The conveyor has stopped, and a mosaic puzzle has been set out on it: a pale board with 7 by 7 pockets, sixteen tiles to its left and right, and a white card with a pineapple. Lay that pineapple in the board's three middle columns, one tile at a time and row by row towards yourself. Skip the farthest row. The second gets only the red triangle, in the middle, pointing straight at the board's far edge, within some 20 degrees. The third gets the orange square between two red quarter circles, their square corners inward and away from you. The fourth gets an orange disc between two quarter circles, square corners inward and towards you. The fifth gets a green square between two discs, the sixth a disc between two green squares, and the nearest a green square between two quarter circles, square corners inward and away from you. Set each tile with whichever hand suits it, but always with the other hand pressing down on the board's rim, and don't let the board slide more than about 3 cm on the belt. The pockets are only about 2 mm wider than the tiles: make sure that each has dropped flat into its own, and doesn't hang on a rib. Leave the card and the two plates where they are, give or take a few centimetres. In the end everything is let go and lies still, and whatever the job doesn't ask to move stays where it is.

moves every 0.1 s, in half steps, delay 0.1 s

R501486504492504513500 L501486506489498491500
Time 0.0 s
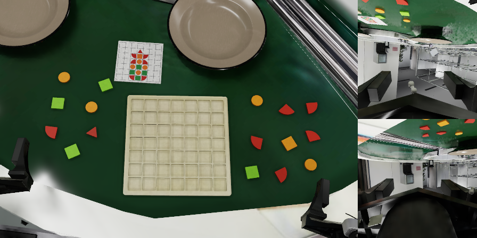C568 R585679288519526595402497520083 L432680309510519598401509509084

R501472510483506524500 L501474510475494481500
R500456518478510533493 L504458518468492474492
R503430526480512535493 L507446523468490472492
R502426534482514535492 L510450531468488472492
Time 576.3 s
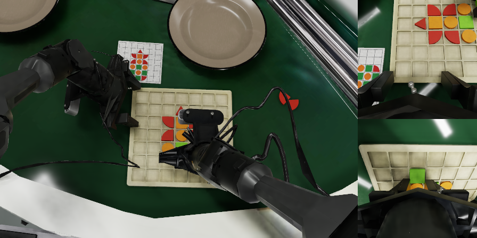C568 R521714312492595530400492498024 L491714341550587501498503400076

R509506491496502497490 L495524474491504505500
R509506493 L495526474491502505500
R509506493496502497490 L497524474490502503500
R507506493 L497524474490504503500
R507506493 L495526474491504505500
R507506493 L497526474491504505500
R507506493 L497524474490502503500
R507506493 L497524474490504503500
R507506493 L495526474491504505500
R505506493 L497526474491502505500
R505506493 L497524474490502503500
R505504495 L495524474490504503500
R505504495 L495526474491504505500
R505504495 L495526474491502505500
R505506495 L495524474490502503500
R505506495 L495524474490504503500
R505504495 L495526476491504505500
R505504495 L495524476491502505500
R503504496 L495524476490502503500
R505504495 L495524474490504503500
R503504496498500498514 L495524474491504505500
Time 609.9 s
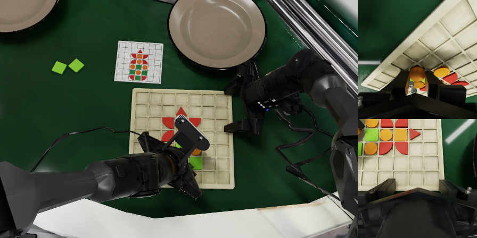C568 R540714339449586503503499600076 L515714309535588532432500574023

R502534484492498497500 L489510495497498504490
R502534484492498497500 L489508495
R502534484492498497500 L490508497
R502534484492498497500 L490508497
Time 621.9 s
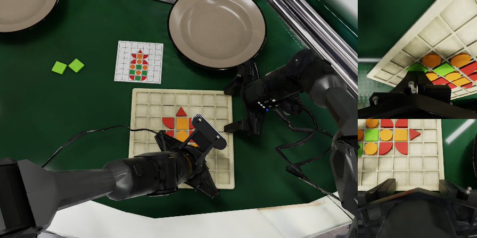C568 R540714339449586503503499600076 L523714310538587533433501575000

R502534484492498497500 L500456498503500490500
R502534484492498497500 L504452499505500489500
R502534484492498497500 L506454501505500489500
R502534486492500497500 L504464501503500492500
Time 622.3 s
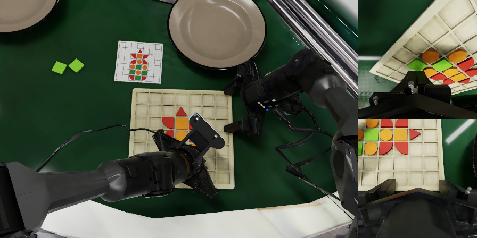C568 R540714339449586503503499600076 L523711310540585533433502575000

R502534484492498497500 L502474502503500494500
R502534484492498497500 L502478500
R504534483492500497500 L504478499
R502534484492498497500 L504478501503500494500
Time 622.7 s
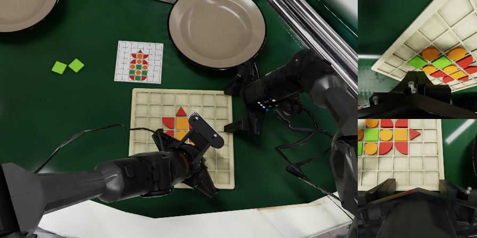C568 R540714339449586503503499600076 L523710309541585534433502575000

R502534484492498497500 L504478501503500494500
R502534484492500497500 L504478501503500494500
R502534486492498497500 L506476501503502494500
R502534484492498497500 L506476503503502494500
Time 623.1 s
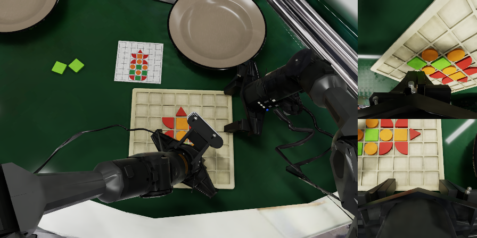C568 R540714339449586503503499600076 L523710309540585534433502574000

R502534484492500497500 L508476503503502494500
R502534484492498497500 L508476501503502494500
R502534484492498497500 L508476501503500494500
R502534484492498497500 L508476501503500494500
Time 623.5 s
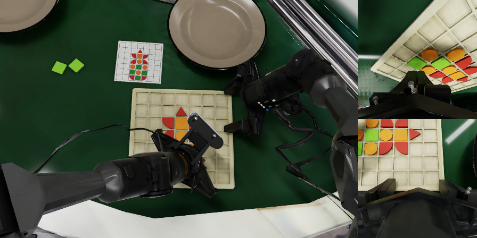C568 R540714339449586503503499600076 L523710309540585534433502574000

R502534484492498497500 L508476501503500494500
R502534484492498497500 L508476501503502494500
R502534484492500497500 L506476501503502494500
R502534484492498497500 L508476503503502494500
